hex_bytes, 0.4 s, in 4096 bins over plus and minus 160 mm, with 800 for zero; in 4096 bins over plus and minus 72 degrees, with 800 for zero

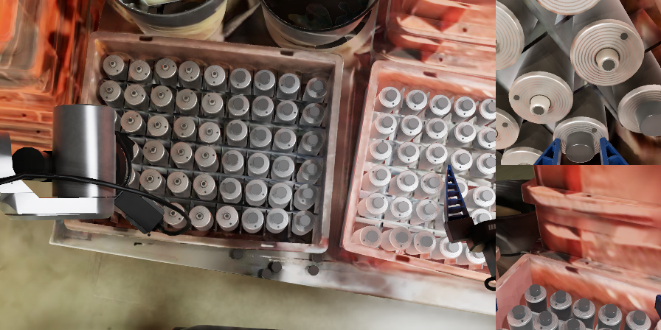R 316 791 137, -18 27 94, 98 -2 20, 101. L -228 923 156, -15 98 13, -63 1 -78, 23. Camera 1020, 0 98 18, 100 0 0

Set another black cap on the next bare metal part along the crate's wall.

8008008008008008000008A380E5A180681886EC61
